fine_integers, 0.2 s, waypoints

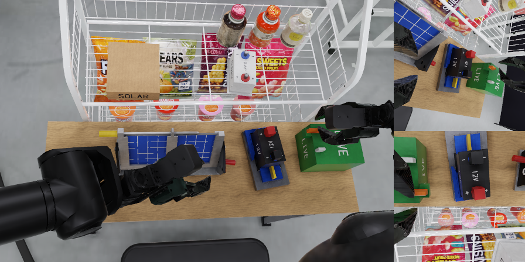R 419 -255 48, 23 20 -95, 97 0 24, 30. L 295 68 78, 27 -70 -67, -93 -36 1, 32. Camera 133 204 854, 31 -15 -94, -5 -99 14
41865,-25518,4836,21461,22014,4768,3032,29520,6785,7849,20729,-14084,9216,3152

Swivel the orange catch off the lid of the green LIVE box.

41884,-25534,4303,21473,21997,4759,3032,29485,6771,7799,20736,-14119,9200,3233
